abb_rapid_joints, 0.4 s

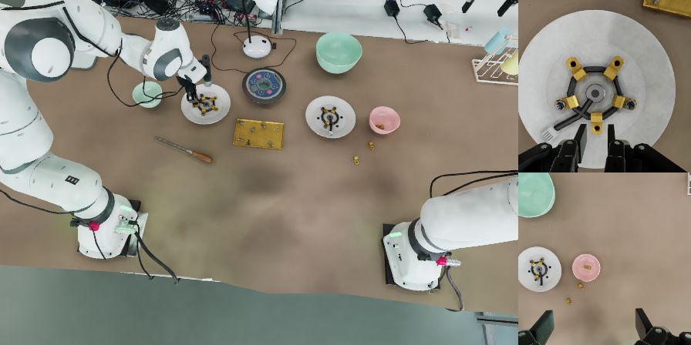R joints 5 -3 -7 -90 0 85 1, 521 -539 510, -2 0 -100, -3 -100 0, 88. L joints -13 18 -12 -132 4 150 51, 484 303 80, 0 -3 -100, -98 -22 1, 26. Camera -230 -12 1044, 40 3 -92, 9 -100 1
T_ROB_R: MoveAbsJ [5.3,-3.5,-7.0,-90.3,0.0,85.1,1.2], vmax, fine, tool0;
T_ROB_R: g_MoveTo 88.0;
T_ROB_L: MoveAbsJ [-12.6,17.5,-12.0,-132.1,3.9,149.6,50.7], vmax, fine, tool0;
T_ROB_L: g_MoveTo 25.6;

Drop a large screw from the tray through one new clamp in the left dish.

T_ROB_L: MoveAbsJ [-5.2,12.6,-23.1,-136.4,-16.2,151.3,71.3], vmax, fine, tool0;
T_ROB_L: g_MoveTo 25.0;
